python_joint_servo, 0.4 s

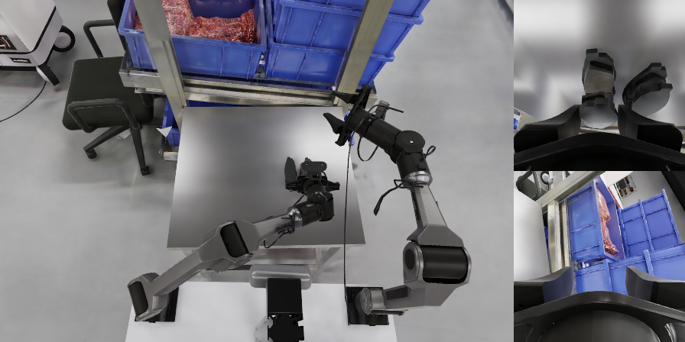R joints -2 94 -78 82 42 29, 453 -170 315, 73 64 -22, 46 -23 86, 56. L joints -64 145 -126 45 62 -81, 371 -147 48, 72 0 -70, 0 100 0, 38. Camera -81 36 948, 47 -1 -88, 1 -100 2
right.servo_j([-0.033, 1.637, -1.353, 1.425, 0.739, 0.509])
right.gripper.move(0.056)
left.servo_j([-1.119, 2.522, -2.193, 0.778, 1.083, -1.409])
left.gripper.move(0.038)

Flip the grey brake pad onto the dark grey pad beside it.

left.servo_j([-1.120, 2.540, -2.161, 0.793, 1.058, -1.453])
left.gripper.move(0.053)
